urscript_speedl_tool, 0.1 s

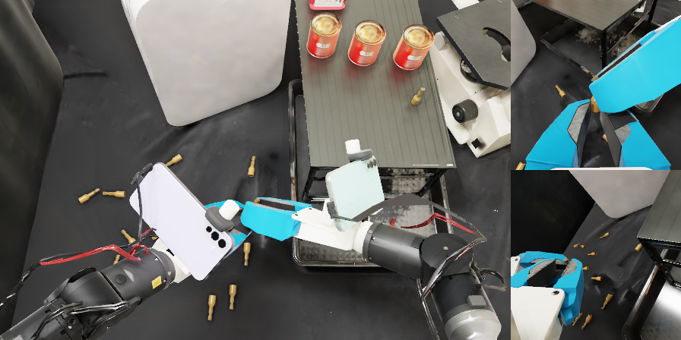R 12 706 239, -77 47 43, 63 65 42, 24. L -7 729 233, 55 64 53, 66 5 -75, 11. Camera 886, 1 92 40, 100 -2 0

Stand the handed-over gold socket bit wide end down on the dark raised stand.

speedl(in_tool([-0.007, -0.006, 0.002, 0.00, 0.00, 0.00]), a=5) # right
rq_move(218) # right
speedl(in_tool([0.000, 0.000, 0.000, 0.00, 0.00, 0.00]), a=5) # left
rq_move(255) # left
